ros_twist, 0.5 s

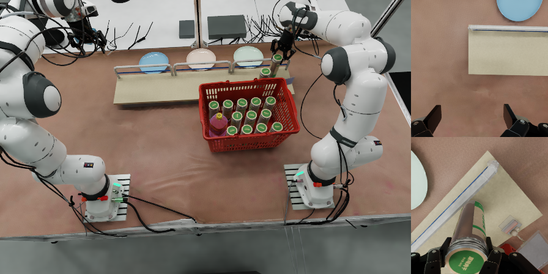R 636 -432 191, -18 21 -96, -72 -69 -1, 54. L 549 496 398, -9 0 -100, 1 -100 0, 89. Camera -293 11 1165, 44 -1 -90, -6 -100 -2

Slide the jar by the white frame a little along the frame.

right_twist: {linear: {x: 0.001, y: 0.022, z: 0.000}, angular: {x: 0.01, y: 0.01, z: -0.71}}
right_gripper: {position: 0.013}
left_twist: {linear: {x: 0.000, y: 0.000, z: 0.000}, angular: {x: 0.00, y: 0.00, z: 0.00}}
left_gripper: {position: 0.089}
